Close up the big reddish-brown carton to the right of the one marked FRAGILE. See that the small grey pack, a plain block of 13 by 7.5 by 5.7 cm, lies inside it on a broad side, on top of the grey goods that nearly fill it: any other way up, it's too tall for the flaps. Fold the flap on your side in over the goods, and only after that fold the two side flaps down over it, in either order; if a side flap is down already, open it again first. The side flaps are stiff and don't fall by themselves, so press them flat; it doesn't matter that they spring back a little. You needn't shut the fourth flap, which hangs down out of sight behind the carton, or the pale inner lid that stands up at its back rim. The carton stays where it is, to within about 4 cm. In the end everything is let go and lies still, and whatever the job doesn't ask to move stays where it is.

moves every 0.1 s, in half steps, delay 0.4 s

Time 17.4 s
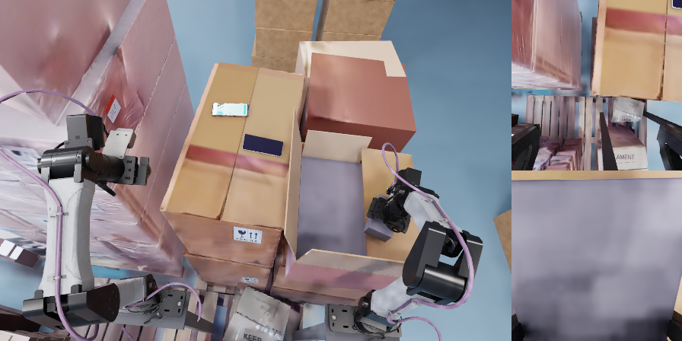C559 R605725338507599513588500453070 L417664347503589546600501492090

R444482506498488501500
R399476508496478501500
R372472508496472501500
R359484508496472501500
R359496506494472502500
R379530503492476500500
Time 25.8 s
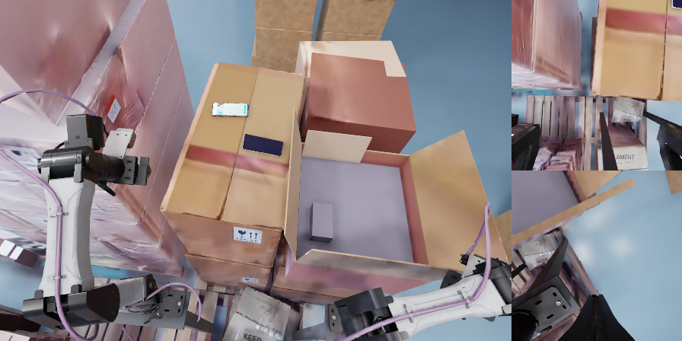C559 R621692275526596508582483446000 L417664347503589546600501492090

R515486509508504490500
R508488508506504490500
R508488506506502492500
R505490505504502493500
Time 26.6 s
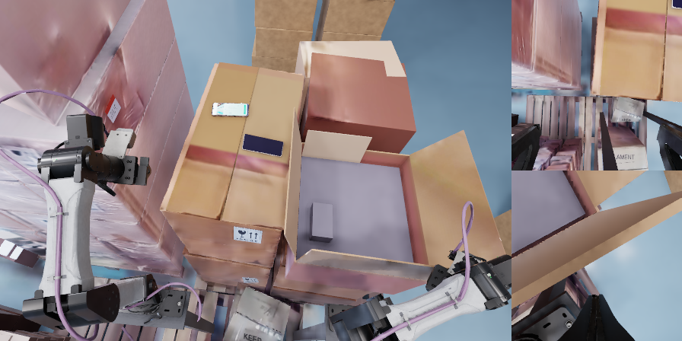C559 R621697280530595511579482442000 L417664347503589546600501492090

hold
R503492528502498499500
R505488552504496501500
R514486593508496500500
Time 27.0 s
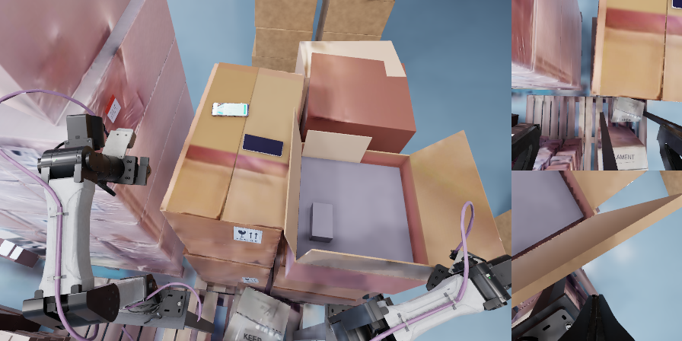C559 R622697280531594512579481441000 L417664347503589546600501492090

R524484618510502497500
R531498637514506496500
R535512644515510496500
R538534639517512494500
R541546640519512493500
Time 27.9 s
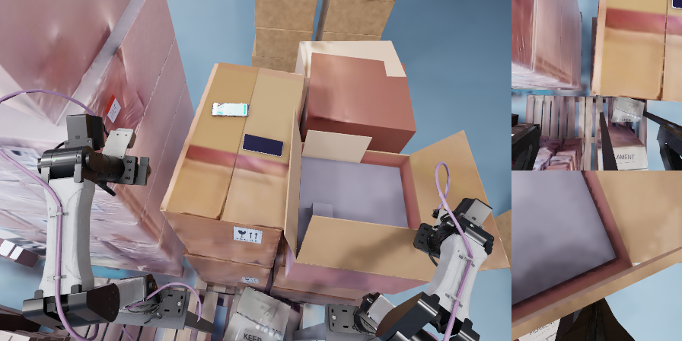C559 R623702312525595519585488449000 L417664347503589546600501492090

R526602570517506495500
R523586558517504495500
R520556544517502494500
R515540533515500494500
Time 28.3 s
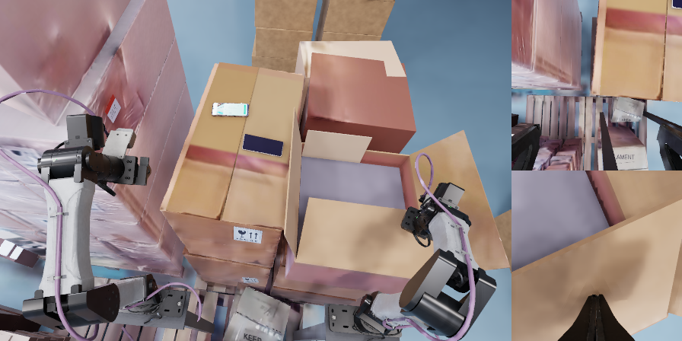C559 R625718329525594524584491447000 L417664347503589546600501492090

R508530525512500497500
R505528517508500500500
R494510485
R485492452
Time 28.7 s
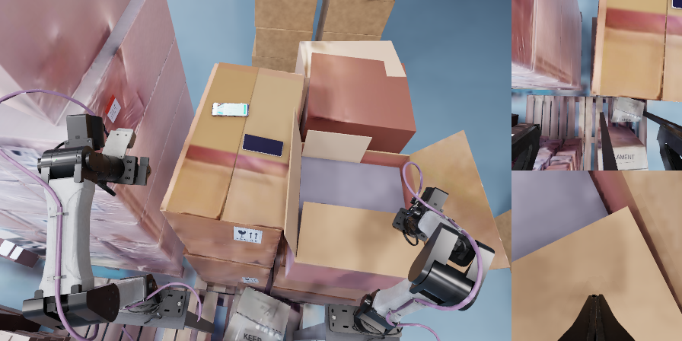C559 R628732335526593527583493444000 L417664347503589546600501492090

R476464407509498502500 L528512495505510497491
R475436380520498499500 L553522488509518494491
R474426360529494499500 L598538479515532488480
R467430356533488500500 L628540475525542483484
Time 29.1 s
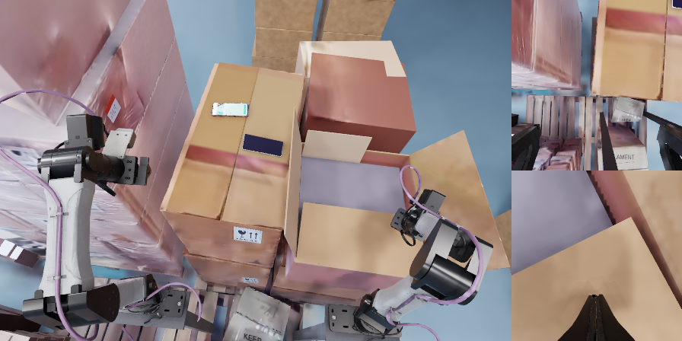C559 R627735336527591531583494444000 L417664347503589546600501492090

R475442356534484504500 L647544476531548477475
R479450357535476507500 L652542481535548474483
R507466376536470511500 L654540489536548472474
R530470401542462510500 L657536492536548470482
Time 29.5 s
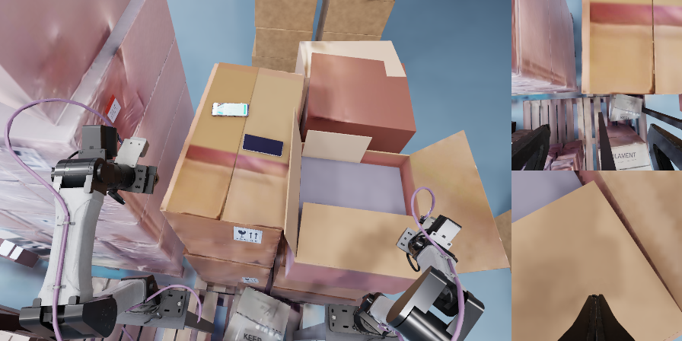C559 R625724316531586541579500439000 L426671344510588546598499480070

R572464442550456501500 L658532494537548468474
R604458463555458490500 L660530494537546468483
R628452485557466481500 L662526495538546465481
R644450496557476481500 L665522498540548463490
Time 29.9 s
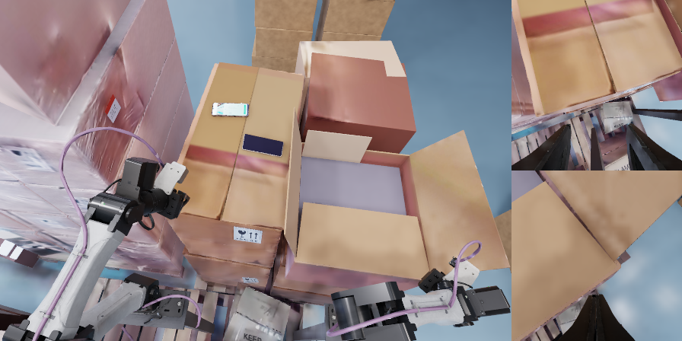C559 R631716287535578552573512433000 L451683337533581549587494451037

R633454527555484488500 L665522509540546463491
R620458549554490494500 L670520511540548463500
R582464592551492499500 L667512523538544463500
R559470623550494501500 L661504531536538464500
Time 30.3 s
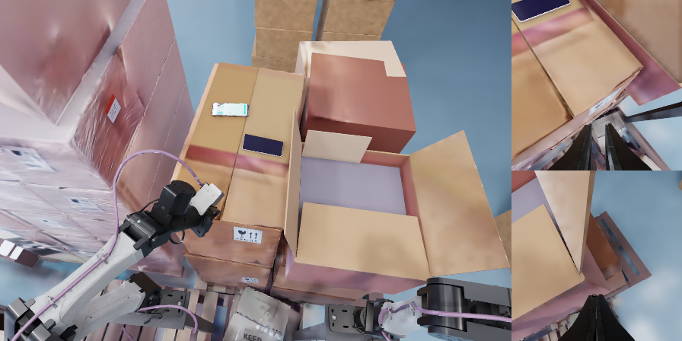C559 R651714276524565572581527448000 L475695331555571545569493428006

R530476616538498504500 L631490534531524469500
R518484592528502505500 L606474534526514473500
R515484548519504503500 L574446530522508474500
R515478519514504498500 L548442525519504478500
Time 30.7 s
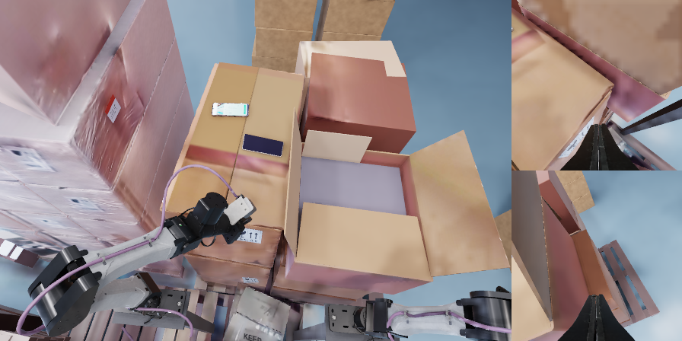C559 R670710283523548585586531459000 L498709331570562536550494413000

R511474503512502497500 L525456516514502484500
R502478501510500497500 L517470510510502489500
R498482501508500500500 L514474507508502492500
R496484501508500498500 L512480505507502494500
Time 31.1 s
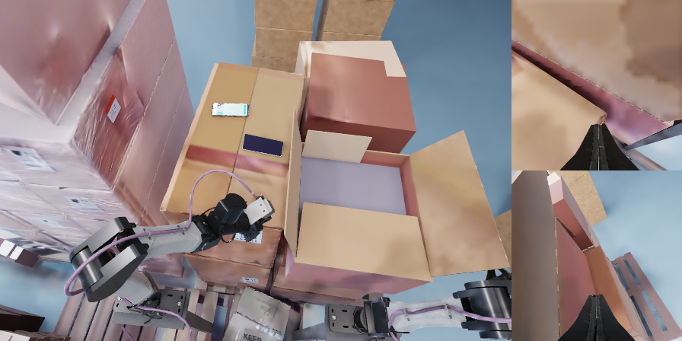C559 R672711298520540590585538464000 L512712334577555534543497410000

R496486501 L512482505507502494500
R496490499 L509486504505502497500
R499494498 L505492503
hold
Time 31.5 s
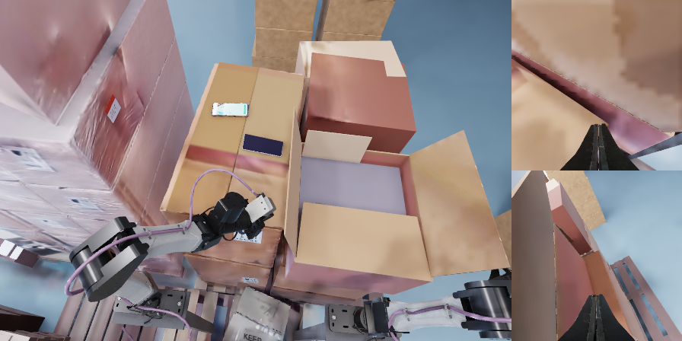C559 R674710298522537590585539463000 L513709335578551536542498410000

hold
L499504498
L499504498
L499504498
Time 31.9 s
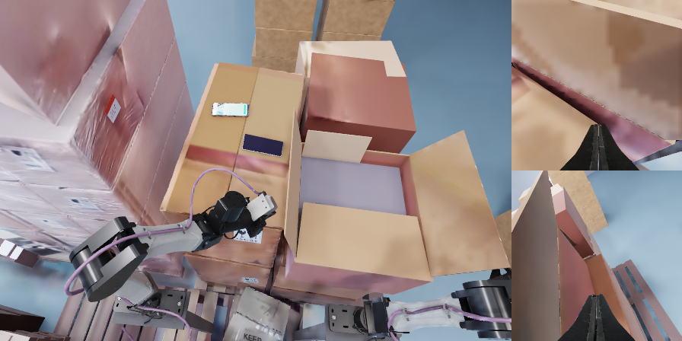C559 R673708298522535591585539465000 L514706336580548537542499409000

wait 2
R476484504492492494500 L526492495496498507500
R454466506486484487500 L550482493492494517500
R408448513480472478500 L592476488485488529500
R376442518472466472500 L609488488480480540500
R344460522466462472500 L619522488476480543500
R320474530464460472500 L621540487480480540500
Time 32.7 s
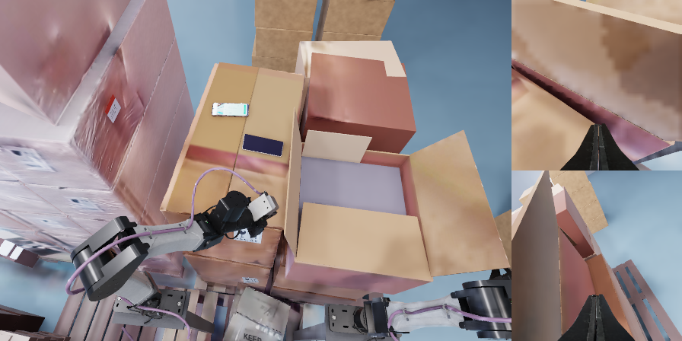C559 R672707298521535591586538466000 L517705336580549536541500409000

R311504537458470480500 L613566489480482536500
R313528536451482488500 L609584490484484533500
R326564531446496498500 L599608491483486531500
R343584522442508507500 L589624491483488531500
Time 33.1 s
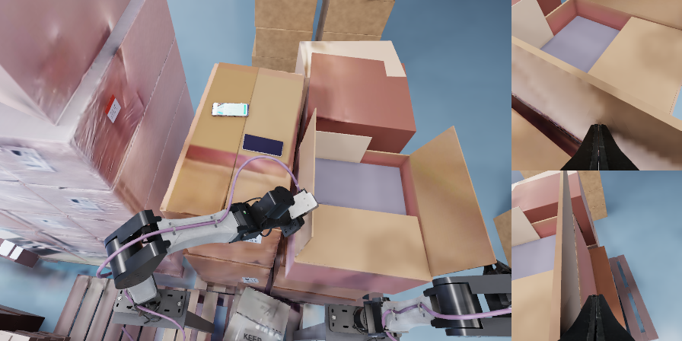C559 R656697299517544588594518473000 L541700333572561533541501409000

R368614516439524518500 L563630496485488529500
R389632510436536525500 L543630497487488528500
R423644499439544526500 L517612502490490523500
R452644492442548521500 L503598503491490521500
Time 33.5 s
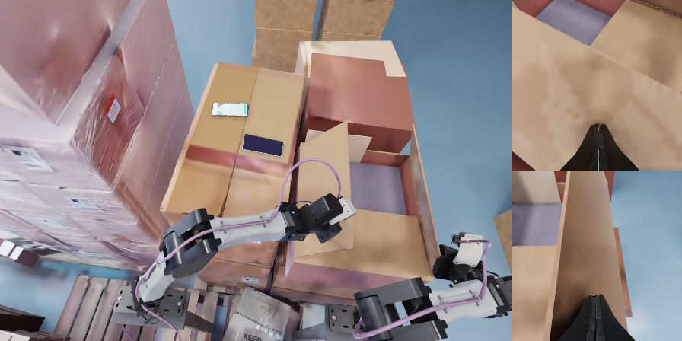C559 R625698307514561578599498484000 L563711330562572530543500410000

R481624484454544514500 L493580504494492518500
R498604484462538506500 L486572504494492518500
R510578483471530501500 L483564505496492516500
R516562481476524496500 L481562505495492514500
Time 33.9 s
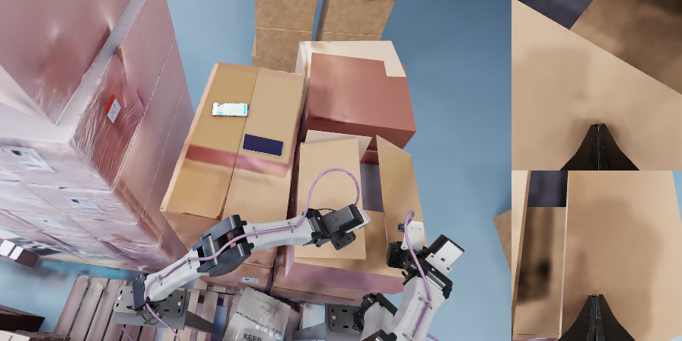C559 R603715313510580559599500484000 L574727328555579526544499410000

R518548483480518495500 L481558505495492514500
R518540483481514492500 L481558505495492514500
R518534483483512490500 L480560503495492514500
R518530483483510490500 L478556504495492514500
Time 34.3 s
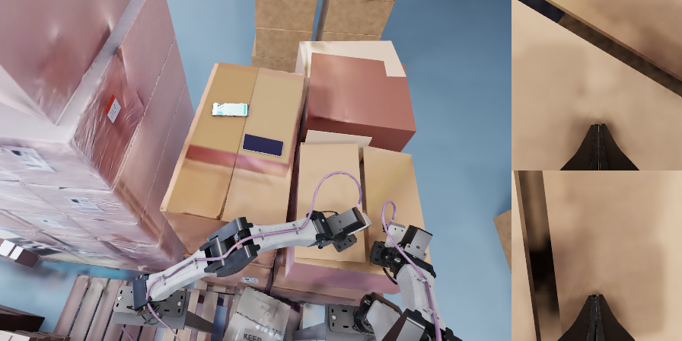C559 R599730313507590544596506473000 L576732328553581525544499410000

R518528483485508489500 L472536503497492513500
R518528483485508489500 L464520503497492513500
R520508482485506489500 L441488503497492513514
R522490482485506489500 L418458501497492513508
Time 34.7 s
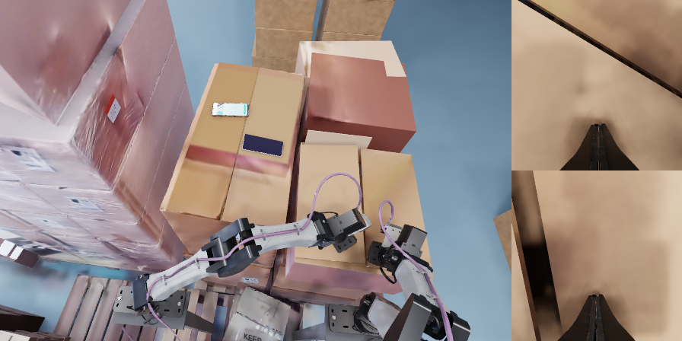C559 R598734313507591540595507469000 L576734328552582525544499410000

R530454480487506489519 L387424496497494513524
R535422485489504490519 L379388503500494506516
R546390488492502492540 L372370508500494500531
R549380481488500495534 L367374512501494498521
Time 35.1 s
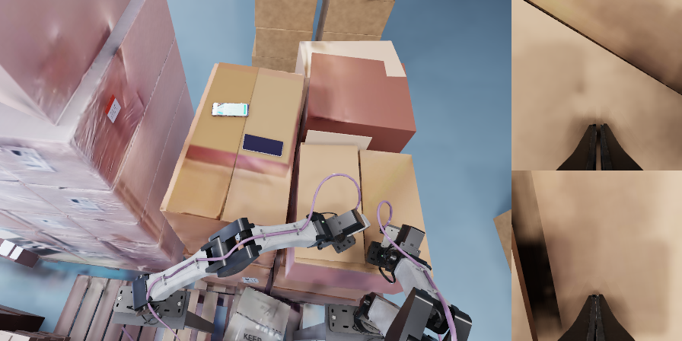C559 R598736313507592539595506468000 L573735327550583524544500410007

R542392472484496500540 L357396508500496500531
R535404468482494503530 L354418501499498504520
R521432470483492505529 L359432497499498504527
R512454474483490506516 L365438496500498506517
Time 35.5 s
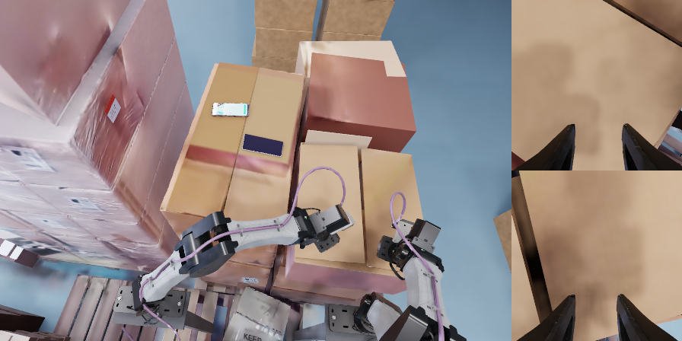C559 R605722314514591540593502464040 L556721326547585525546500411041

R499484480483490506507 L389452496500498506516
R496498486487492505500 L410466495498500507508
R496502491490494503500 L437488496496500507505
R501502496492496502500 L453508496496500509500
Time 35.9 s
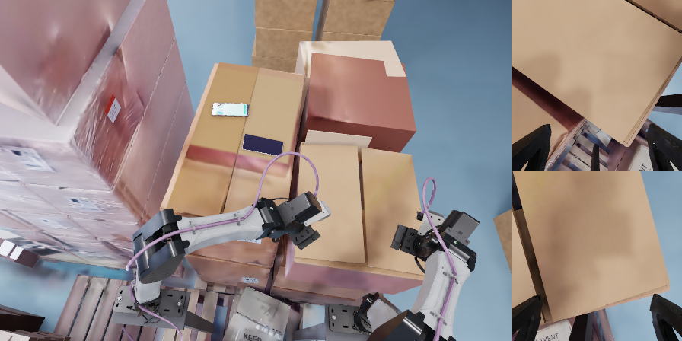C559 R613704312516591539592500462086 L536706326548584526547500412078

R503500497494496500500 L464512497496498509500
R506498498494496500500 L468512498496498509500
R506498498 L471508499498498507500
R506496500 L473506499498498507500
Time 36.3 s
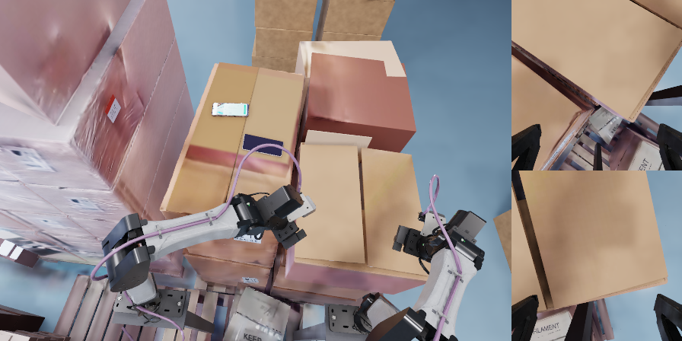C559 R612703310512593536593501464089 L527698326550583526547500411089

R504500499 L475504500497498505500
R503500497 L485498500
R503500497 L492498500
hold
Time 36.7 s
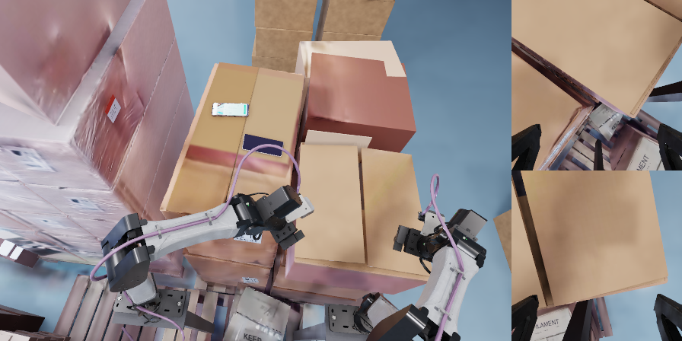C559 R613703310511593534594501466089 L525700325548584525546501411089

hold
hold
hold
hold
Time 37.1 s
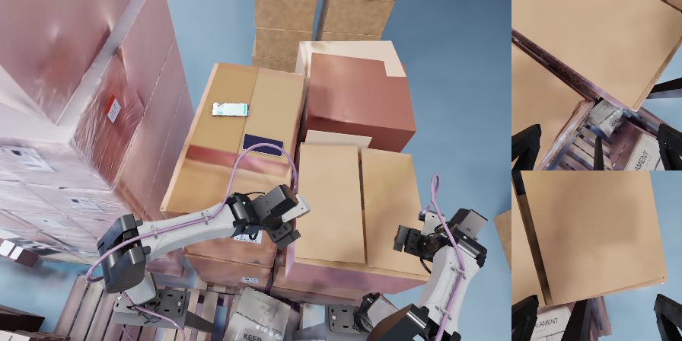C559 R613703310511594534594501466089 L523700325546585525547500412089

hold
hold
hold
hold
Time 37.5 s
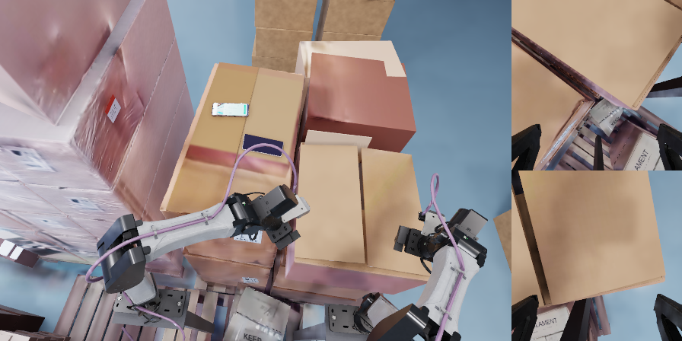C559 R613703310512594533594500466089 L522700325546585525547500412089

hold
hold
hold
hold
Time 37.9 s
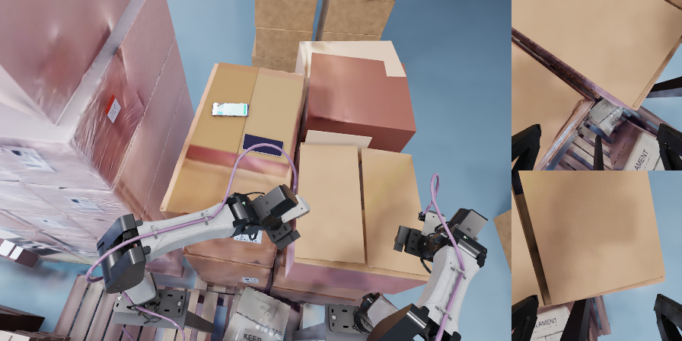C559 R613703310512594533594500466089 L522700325546585525547500412089

hold
hold
hold
hold
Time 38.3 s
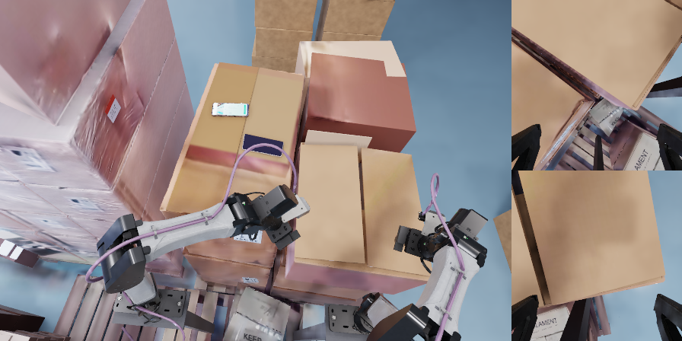C559 R613703310512594533594500466089 L522700325546585525547500412089

done
